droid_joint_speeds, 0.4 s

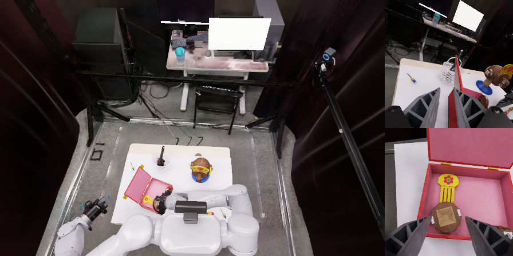R joints -46 -80 -9 -101 65 44 -34, 219 212 164, 22 53 -82, 96 -28 8, 43. L joints -7 37 49 -85 -83 -13 -61, 207 475 291, 84 -44 -32, -30 -87 40, 17. Camera -105 -16 1518, 54 3 -84, 4 -100 -1

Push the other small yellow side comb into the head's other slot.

[0.03, -0.23, -0.02, 0.26, 0.22, -0.03, -0.03, 0.46, 0.00, 0.00, 0.00, 0.00, 0.00, 0.00, 0.00, 0.78]
